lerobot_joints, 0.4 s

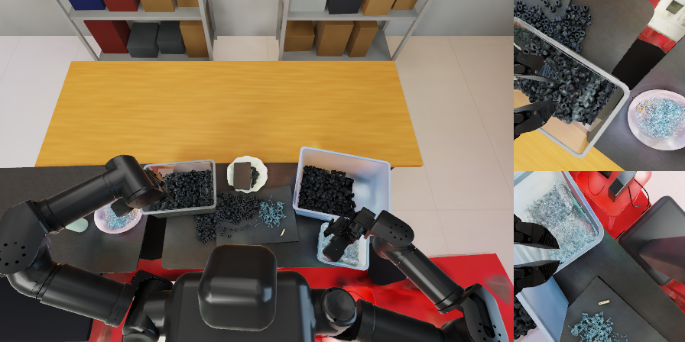R joints 102 -72 -93 -143 6 -13 74, 229 -320 149, 1 11 -99, 68 73 9, 17. L joints 30 125 42 -123 -72 -70 -6, 385 302 215, 25 4 -97, 77 60 23, 30. Camera 58 -32 1170, 40 -1 -92, -1 -100 1
{"right_j1.pos": 102.1, "right_j2.pos": -71.6, "right_j3.pos": -92.9, "right_j4.pos": -142.6, "right_j5.pos": 6.2, "right_j6.pos": -12.9, "right_j7.pos": 74.0, "right_grip.pos": 18, "left_j1.pos": 29.5, "left_j2.pos": 124.6, "left_j3.pos": 41.9, "left_j4.pos": -122.9, "left_j5.pos": -72.0, "left_j6.pos": -70.4, "left_j7.pos": -6.4, "left_grip.pos": 32}

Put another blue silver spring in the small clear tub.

{"right_j1.pos": 96.2, "right_j2.pos": -98.4, "right_j3.pos": -101.2, "right_j4.pos": -141.4, "right_j5.pos": -0.5, "right_j6.pos": 10.5, "right_j7.pos": 88.1, "right_grip.pos": 19, "left_j1.pos": 29.5, "left_j2.pos": 124.6, "left_j3.pos": 41.9, "left_j4.pos": -122.9, "left_j5.pos": -72.0, "left_j6.pos": -70.4, "left_j7.pos": -6.4, "left_grip.pos": 32}
